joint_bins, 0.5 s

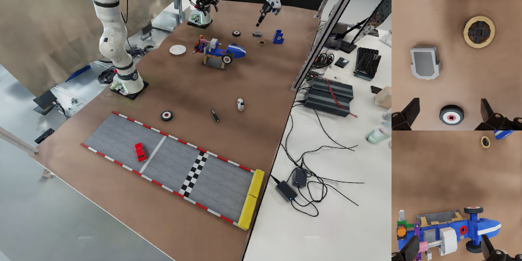R joints 30 11 42 -110 -39 129 -2, 292 73 317, 44 15 -88, 89 5 45, 88. L joints -5 22 1 -112 -2 117 -8, 531 492 128, -29 -2 -96, 11 -99 -1, 87. Camera 846 -1128 869, -28 48 -83, 87 49 -2

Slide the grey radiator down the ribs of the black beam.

123 131 132 133 130 134 86 255 138 141 134 130 129 142 143 255
